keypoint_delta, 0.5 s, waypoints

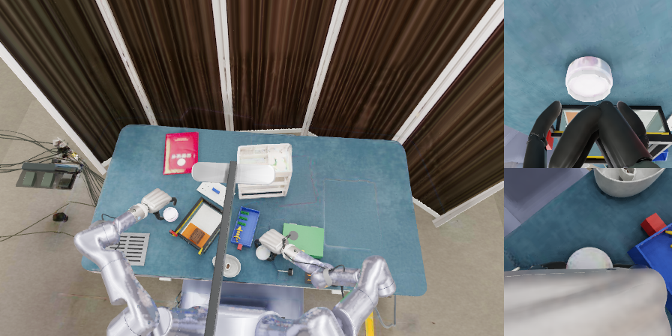R 59 1308 271, -42 82 -40, -68 1 73, 58, tips -17 90 124, -32 133 145, -31 74 86, -43 74 67, -58 71 57. L -340 1261 434, 39 87 -28, 56 2 83, 64, tips 25 86 130, 45 136 145, 34 77 77, 47 83 63, 62 81 51. Camera 1320, 1 89 45, 100 -1 0

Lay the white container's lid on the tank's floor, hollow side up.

R500483502470502534531501469 L500500500504499505497500496t499501499i500499500
